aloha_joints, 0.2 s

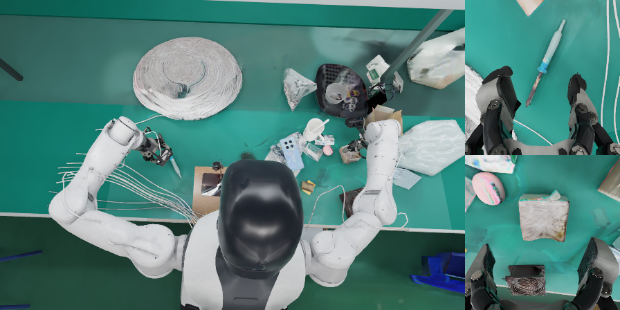R joints -30 -41 53 -48 -34 -26 86, 476 -524 95, 6 3 -100, 26 -97 -1, 111. L joints 15 -20 -8 -86 132 -54 58, 387 345 155, -5 -43 -90, -79 57 -23, 64. Camera 20 40 1330, 31 0 -95, 4 -100 1
[0.263, -0.344, -0.136, -1.501, 2.302, -0.939, 1.008, 0.53, -0.516, -0.714, 0.923, -0.839, -0.594, -0.455, 1.497, 0.93]

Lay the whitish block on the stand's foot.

[0.209, -0.312, -0.109, -1.591, 2.461, -0.938, 0.963, 0.48, -0.499, -0.702, 0.884, -0.836, -0.586, -0.450, 1.490, 0.92]
